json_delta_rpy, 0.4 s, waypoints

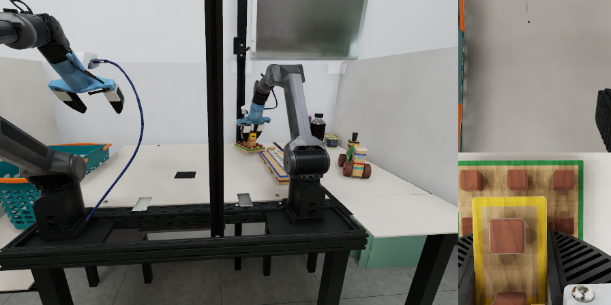R 521 -242 57, 32 13 -94, 35 -94 -1, 31. L 219 272 237, 67 -7 -74, -9 -100 1, 95. Camera -494 -54 318, 95 -8 -31, -9 -100 0

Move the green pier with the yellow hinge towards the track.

{"right": {"position": {"x": -92.9, "y": 138.7, "z": 15.5}, "rotation": {"roll": 0.2, "pitch": -0.2, "yaw": 22.7}, "grip": 0.00}, "left": {"position": {"x": 0.0, "y": 0.1, "z": 0.2}, "grip": 1.00}}
